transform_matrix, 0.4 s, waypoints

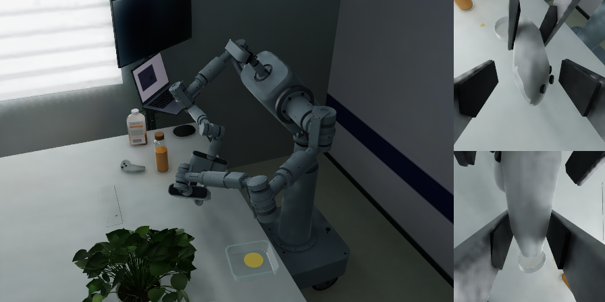R 536 80 154, 33 -5 -94, 86 -40 32, 36. L 564 134 166, -34 -59 -73, -87 49 0, 76. Base. Head 0 60. Camera 932 1510 1373, -29 -77 -56, -94 35 0
right matrix: 0.395 0.859 0.327 0.536 0.914 -0.403 -0.045 0.080 0.093 0.316 -0.944 0.154; gripper: 0.036
left matrix: -0.362 -0.869 -0.338 0.564 -0.634 0.495 -0.594 0.134 0.683 -0.001 -0.730 0.166; gripper: 0.076
base: 0.000 0.000 0.000
head: 0.001 1.046

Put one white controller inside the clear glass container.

right matrix: 0.393 0.859 0.327 0.536 0.915 -0.402 -0.043 0.080 0.094 0.316 -0.944 0.154; gripper: 0.000
left matrix: -0.362 -0.868 -0.338 0.562 -0.634 0.496 -0.593 0.132 0.683 -0.001 -0.730 0.162; gripper: 0.075
head: -0.001 1.046
